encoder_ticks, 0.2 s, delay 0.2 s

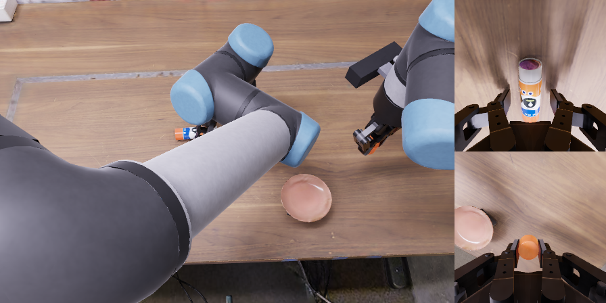R joints -199 -91 119 -119 -90 -49, 458 -266 166, 0 0 -100, 50 -86 0, 25. L joints -218 -56 95 -114 -72 48, 581 59 24, -1 39 -92, -100 -3 0, 52. Camera 155 5 752, 45 -2 -89, -5 -100 -1
-217,1016,3405,699,1022,1487,25,-434,1411,3133,749,1223,2592,52

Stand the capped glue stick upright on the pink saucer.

-217,1016,3405,699,1022,1487,0,-433,1411,3134,749,1223,2591,48
